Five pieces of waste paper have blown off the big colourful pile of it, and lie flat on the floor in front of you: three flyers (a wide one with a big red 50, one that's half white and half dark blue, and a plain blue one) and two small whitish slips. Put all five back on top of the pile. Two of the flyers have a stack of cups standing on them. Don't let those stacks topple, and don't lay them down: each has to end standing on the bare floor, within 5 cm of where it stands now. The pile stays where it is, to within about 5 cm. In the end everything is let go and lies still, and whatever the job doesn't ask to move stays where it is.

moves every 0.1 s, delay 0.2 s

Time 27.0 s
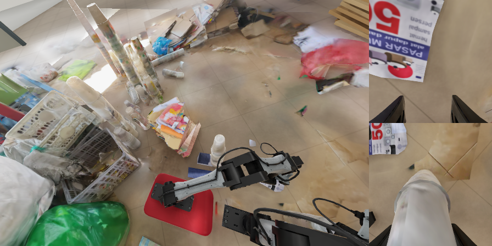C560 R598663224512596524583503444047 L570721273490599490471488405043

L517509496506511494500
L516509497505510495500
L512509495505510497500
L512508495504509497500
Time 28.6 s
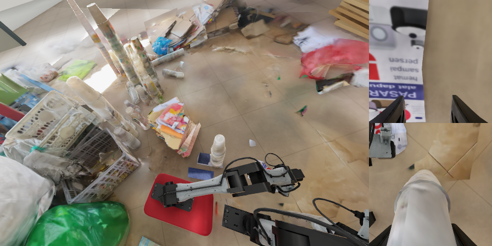C560 R598663224512596524583503444047 L574734267493600497453494412043

L507495499
L504497501
hold
hold
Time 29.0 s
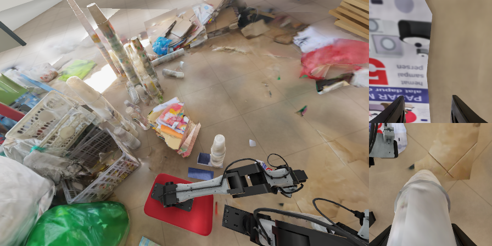C560 R598663224512596524583503444047 L577733267496600499450497413043

hold
L500505501
L502509501
L503515502
L502520503
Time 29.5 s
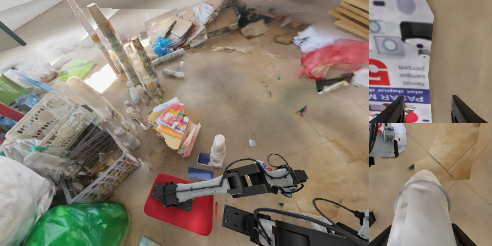C560 R598663224512596524583503444047 L578733267497600500450498414043

L500521503
L499520503
L499516502
L500513502
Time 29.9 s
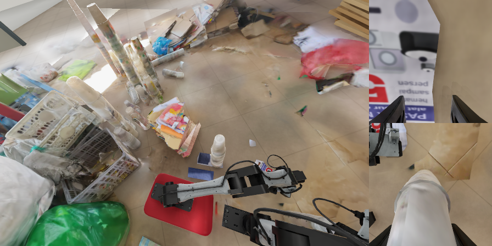C560 R598663224512596524583503444047 L579739268496600500449498414043

L499512502
L499512503
L497511502
L496511502
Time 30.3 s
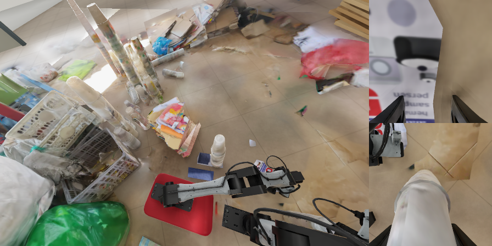C560 R598663224512596524583503444047 L579742268496600500449498414043

L494511502500499502460
L494510502500499502460
L492511500499499502482
L492510500499499502492
